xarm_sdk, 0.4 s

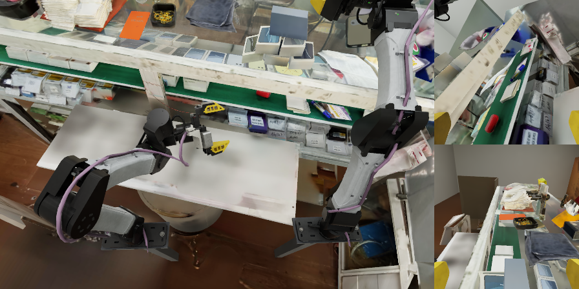R 469 -214 526, 26 96 3, 96 -26 7, 89. L 256 20 261, 17 -99 3, -69 -14 -71, 94. Camera -141 41 849, 50 0 -87, -3 -100 -1
right.set_servo_cartesian([469.4, -214.0, 525.8, 70.5, -85.7, -175.8])
right.set_gripper_position(804)
left.set_servo_cartesian([255.9, 19.8, 260.8, -87.9, -44.7, -171.9])
left.set_gripper_position(844)

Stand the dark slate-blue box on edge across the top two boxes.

right.set_servo_cartesian([477.8, -217.0, 514.9, -36.4, -88.5, -68.8])
right.set_gripper_position(814)
left.set_servo_cartesian([255.9, 19.8, 260.5, -87.9, -44.7, -171.8])
left.set_gripper_position(850)
